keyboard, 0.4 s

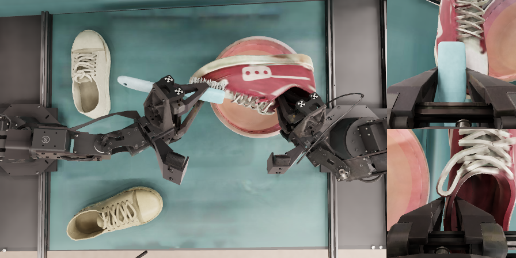R 188 628 101, -51 33 79, -7 -94 34, 12. L 20 551 84, 81 33 48, -7 87 -49, 31. Camera 854, 0 100 3, 100 0 0

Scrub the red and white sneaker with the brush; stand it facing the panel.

R> r1 s1 x12 L> f28 s10 i6 q1 l2 x31
